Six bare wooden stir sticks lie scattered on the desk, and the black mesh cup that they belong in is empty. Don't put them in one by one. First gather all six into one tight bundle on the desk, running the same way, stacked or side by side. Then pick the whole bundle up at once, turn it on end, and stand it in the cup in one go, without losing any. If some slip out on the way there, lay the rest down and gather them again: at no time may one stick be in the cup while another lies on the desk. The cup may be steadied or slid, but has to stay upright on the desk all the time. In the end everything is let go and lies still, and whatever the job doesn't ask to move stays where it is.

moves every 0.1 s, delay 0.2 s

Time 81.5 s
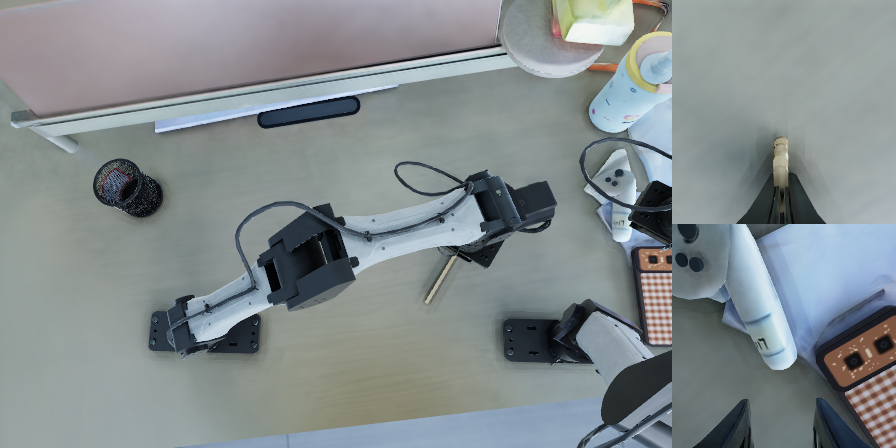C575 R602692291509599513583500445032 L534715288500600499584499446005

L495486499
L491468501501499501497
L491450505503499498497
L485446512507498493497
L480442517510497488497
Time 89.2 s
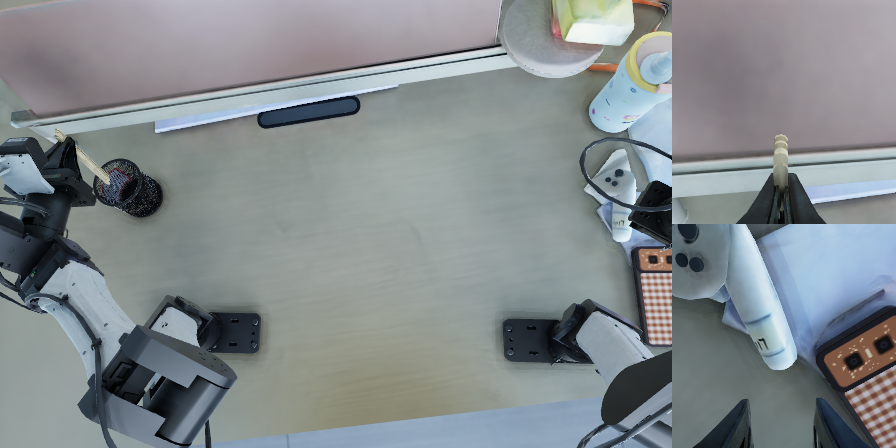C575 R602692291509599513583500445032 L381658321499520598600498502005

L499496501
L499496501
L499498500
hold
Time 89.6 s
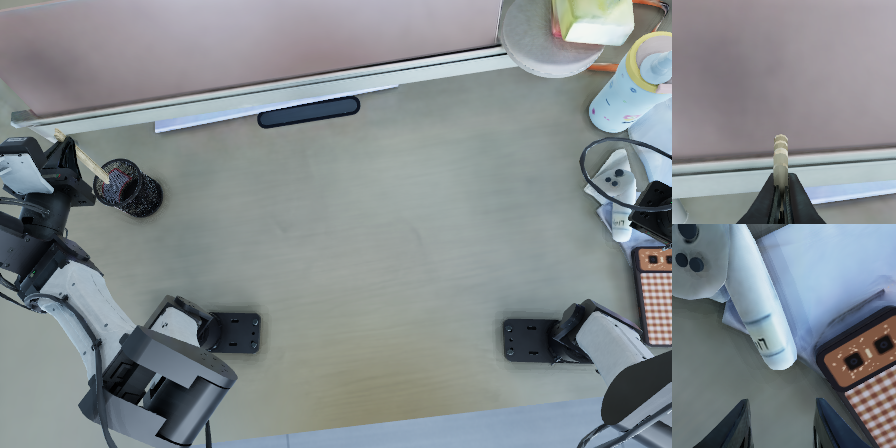C575 R602692291509599513583500445032 L381658321499519598600498501005

hold
hold
L500509499
L500518499
L500534497
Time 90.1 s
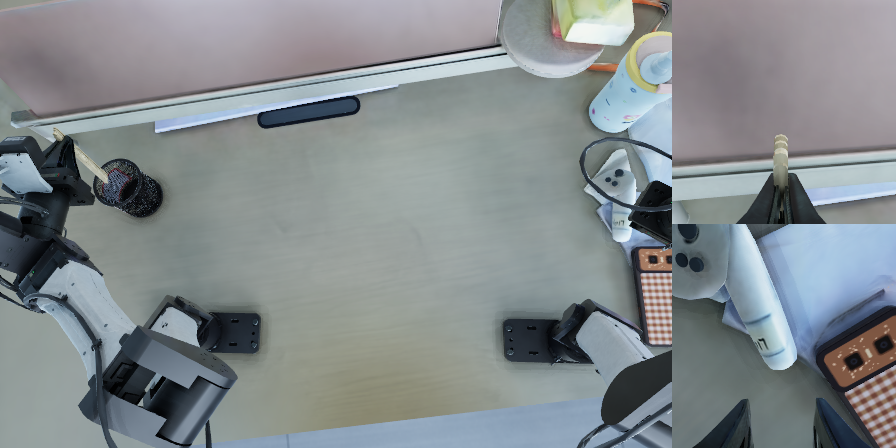C575 R602692291509599513583500445032 L381657321499519598600499501005

L501553495498500496497
L502553495497500494497
L504551495496500494497
L505545495497500496497
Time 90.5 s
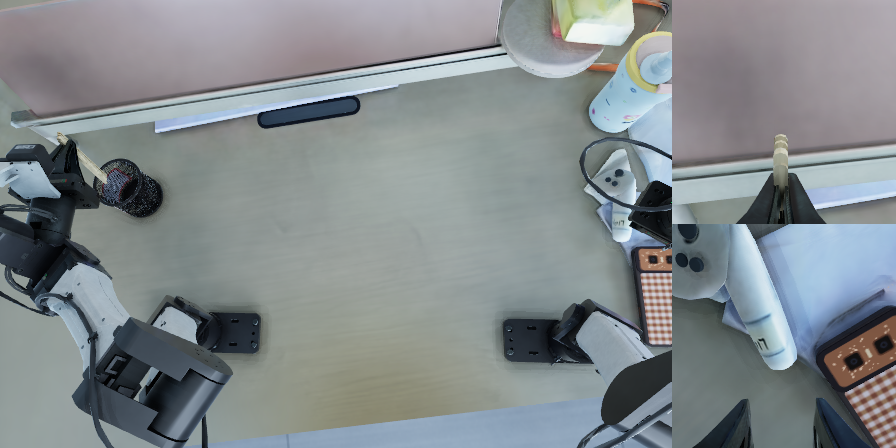C575 R602692291509599513583500445032 L380663321498516599600503502005

L505543495497500496497
L505540495497500495497
L506532495497500495497
L506528494497501496497
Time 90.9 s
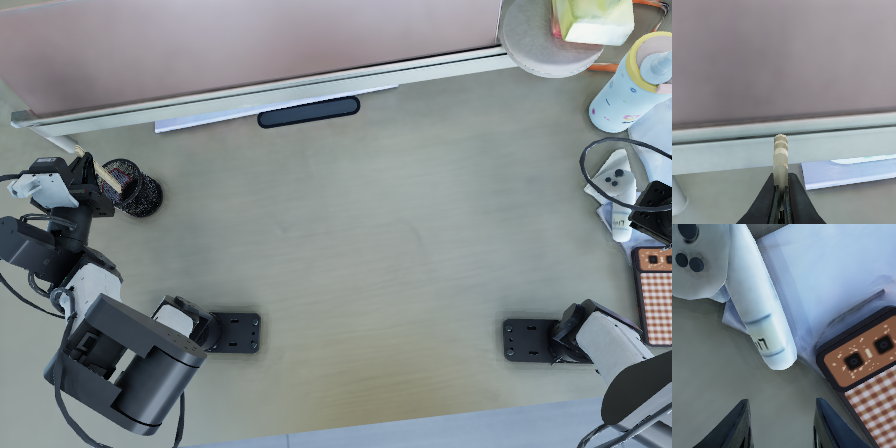C575 R602692291509599513583500445032 L379673321497516599600502502005

L506526494497501496497
L506526495498501497497
L507525495498501497497
L508524495497500496497
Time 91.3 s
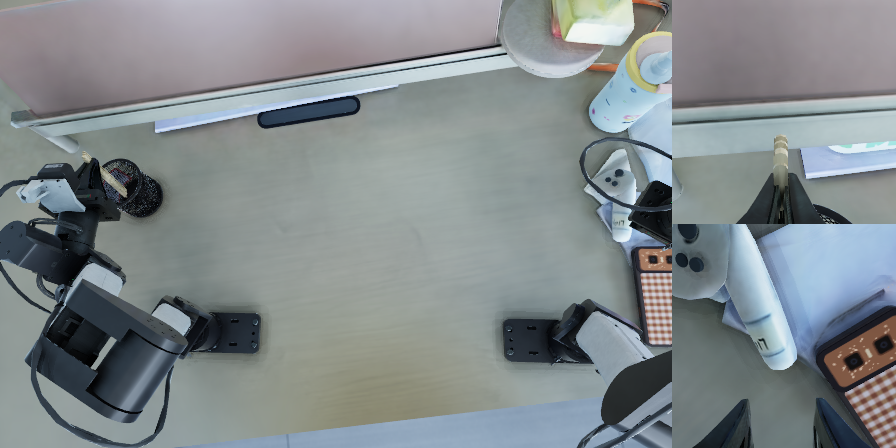C575 R602692291509599513583500445032 L379678320498517599600501502005

L508524494497500497497
L507522495498500497497
L507520495497500497497
L507517495497500496497
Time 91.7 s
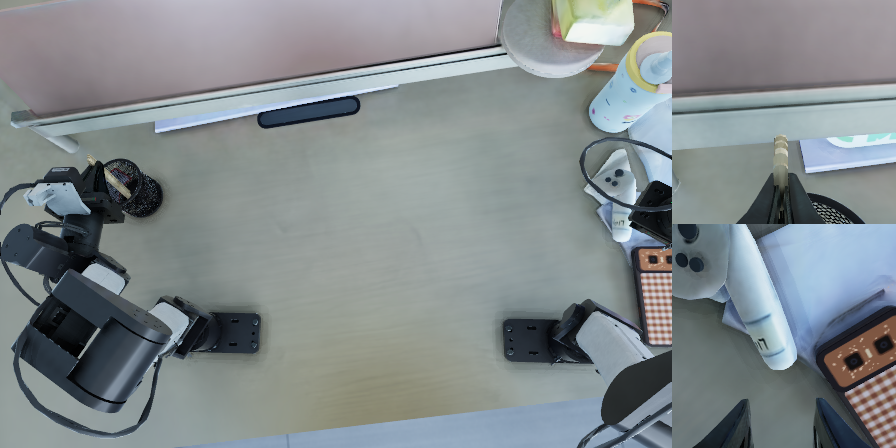C575 R602692291509599513583500445032 L379681320498516599600501502005

L507514495497500497497
L507514495497500497497
L507514495498500497497
L505511496
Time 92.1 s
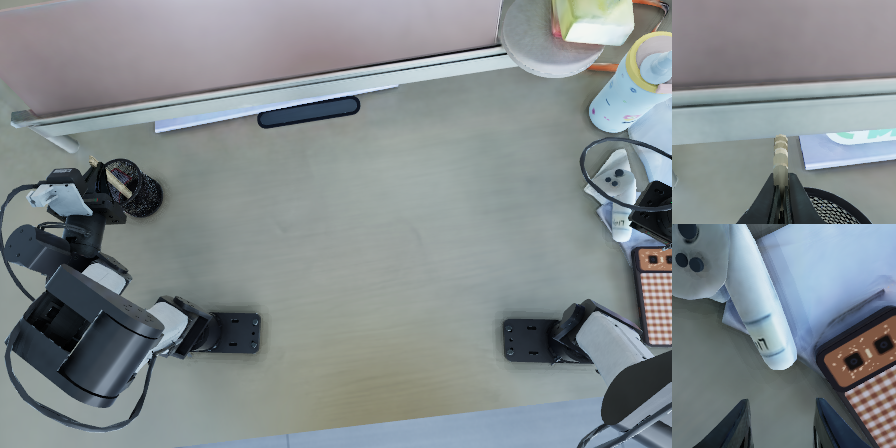C575 R602692291509599513583500445032 L379682320498517599600500502005

L503507498
L501503499
hold
hold
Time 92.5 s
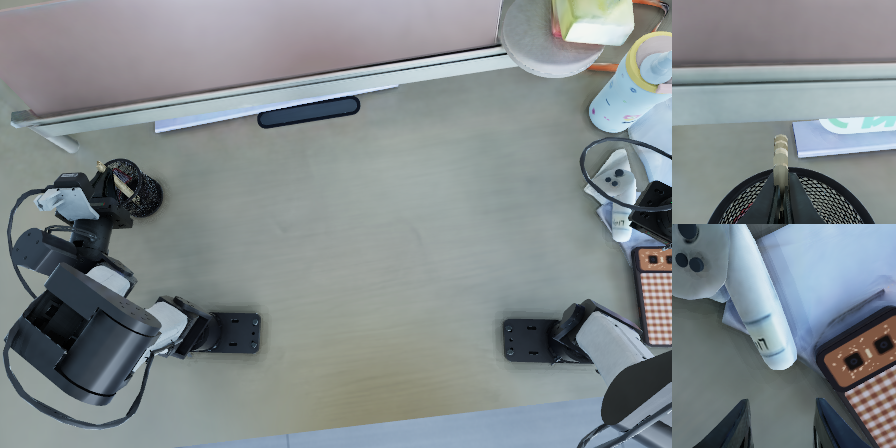C575 R602692291509599513583500445032 L381685319498519598600498502005

hold
hold
L500500500500500501537
L500499500500500501536
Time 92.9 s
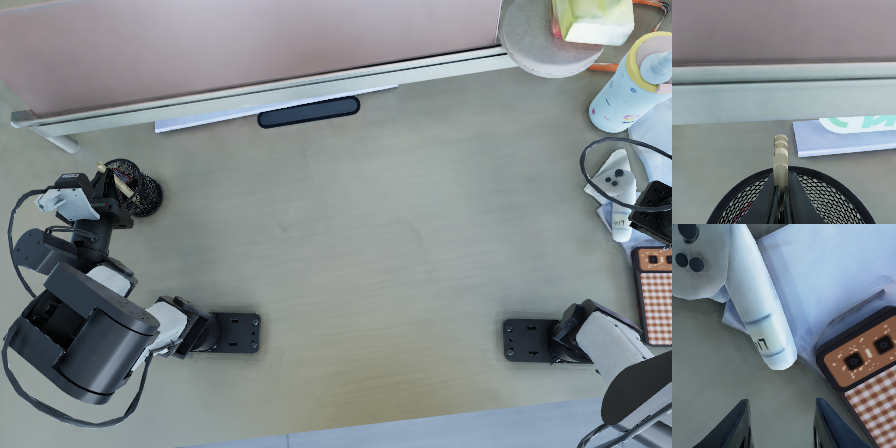C575 R602692291509599513583500445032 L381685319498519598600498502005

L500500500500500500522
hold
hold
hold
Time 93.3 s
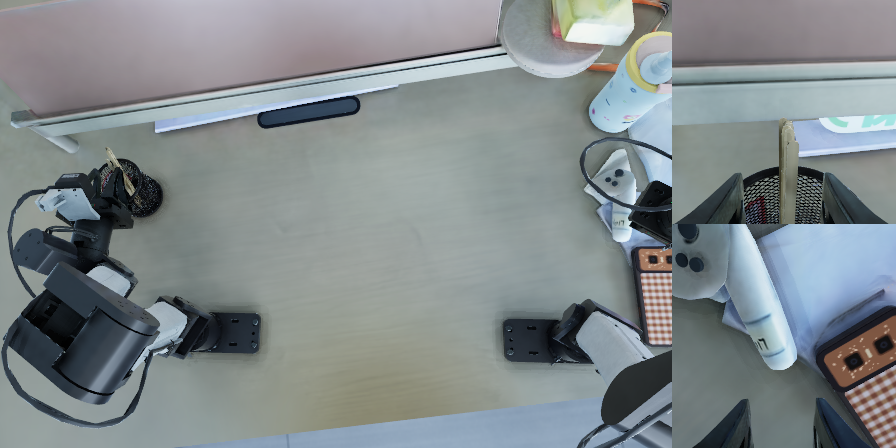C575 R602692291509599513583500445032 L381685319498518598600498502039

L500493500502500501500
L500487500504500503500
L500472499504500503500
L501460499
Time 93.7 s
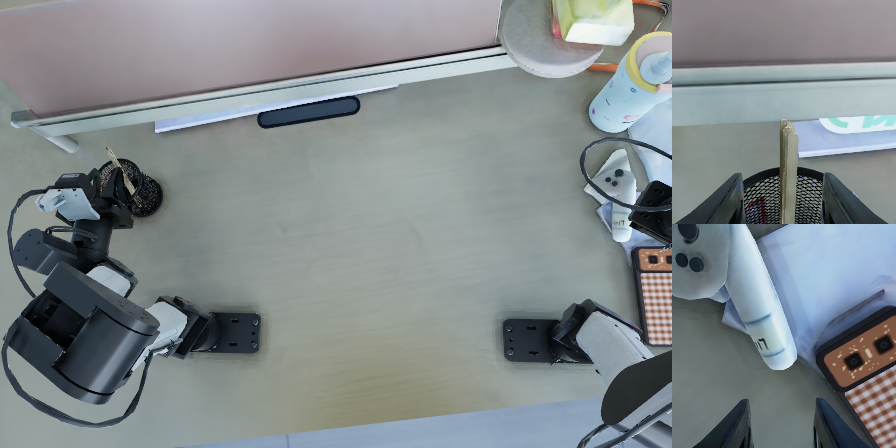C575 R602692291509599513583500445032 L381684319498517598600500502039

L499449492498500501500
L495441486494500503500
L495444485494501508500
L495449488497503512500
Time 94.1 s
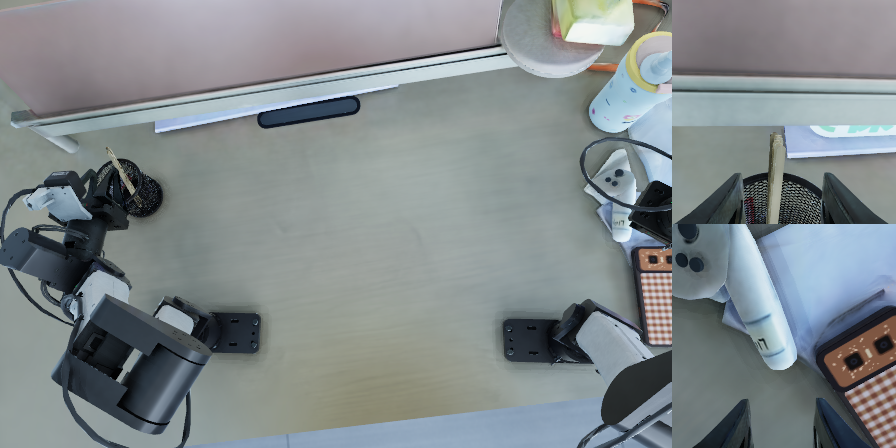C575 R602692291509599513583500445032 L382679316499524597599490504039

L496466495499503512500
L497476499501503510500
L499483501502502508500
L499484501502502506500
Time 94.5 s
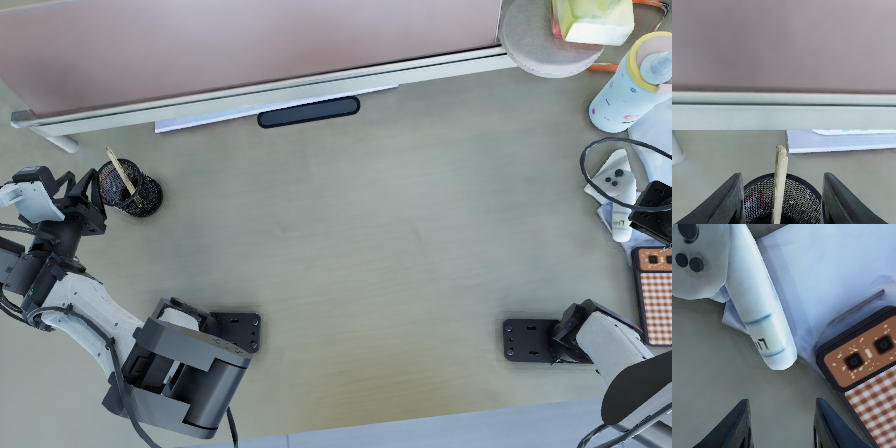C575 R602692291509599513583500445032 L381669312499531595600492504039

L499485502502501505500
L499485502502501504500
L499488501502501503500
L500492501
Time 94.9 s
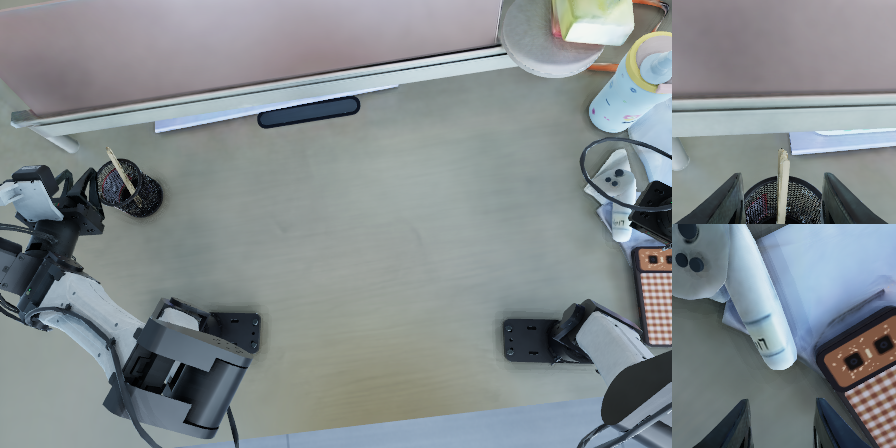C575 R602692291509599513583500445032 L381667312499530595600496503039

L500497500
hold
hold
hold
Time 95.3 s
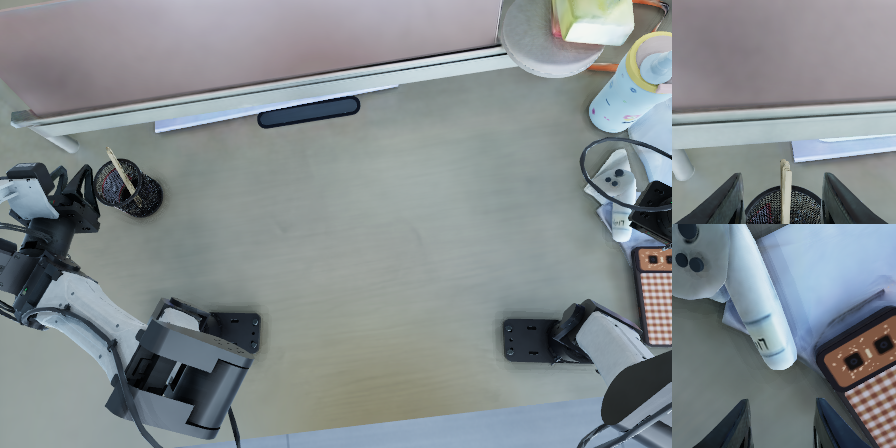C575 R602692291509599513583500445032 L381665312499529596600498502039

hold
hold
hold
hold
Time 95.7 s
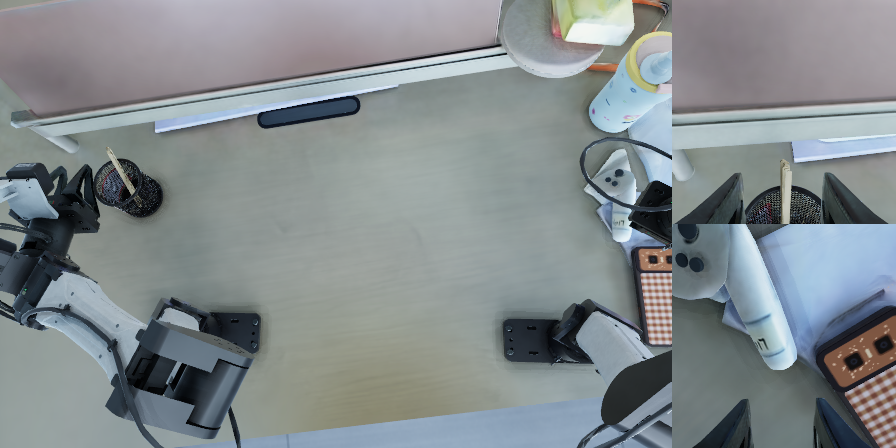C575 R602692291509599513583500445032 L381664312499528596600498502039

hold
hold
hold
hold
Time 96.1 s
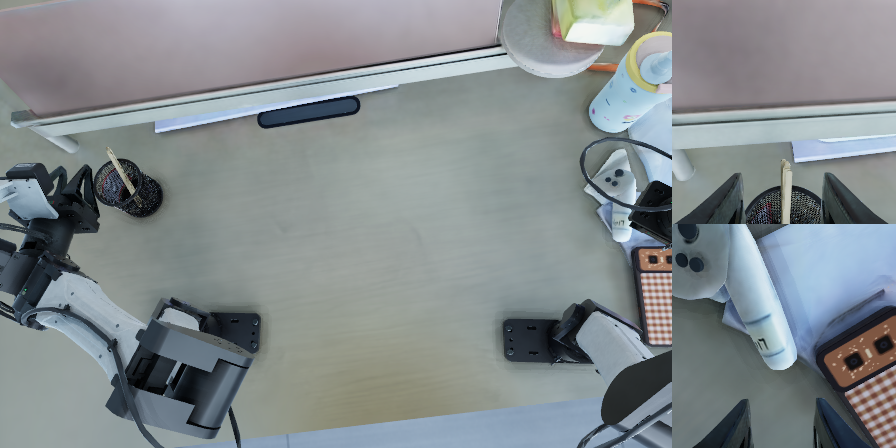C575 R602692291509599513583500445032 L381664312499528596600498502039

hold
hold
hold
hold
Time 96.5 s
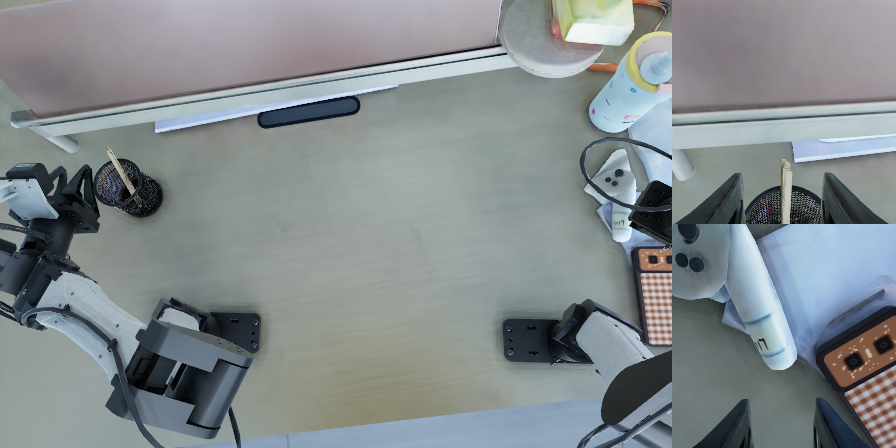C575 R602692291509599513583500445032 L381664312499528596600498502039

done
